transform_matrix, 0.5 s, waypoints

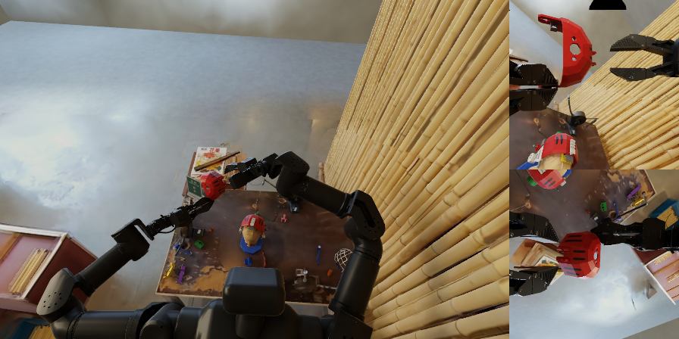R 540 112 472, 33 57 -75, 62 47 63, 41. L 492 201 356, 70 -68 -20, -63 -47 -62, 4. Camera -99 -3 1261, 66 1 -75, 5 -100 2
right matrix: -0.717 0.615 0.327 0.540 0.669 0.475 0.572 0.112 0.197 0.629 -0.752 0.472; gripper: 0.041
left matrix: -0.327 -0.629 0.705 0.492 -0.566 -0.467 -0.679 0.201 0.756 -0.621 -0.204 0.356; gripper: 0.004

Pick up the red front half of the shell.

right matrix: -0.713 0.627 0.315 0.556 0.669 0.471 0.575 0.139 0.212 0.620 -0.755 0.437
left matrix: -0.328 -0.630 0.704 0.492 -0.566 -0.466 -0.680 0.201 0.757 -0.622 -0.203 0.356; gripper: 0.000
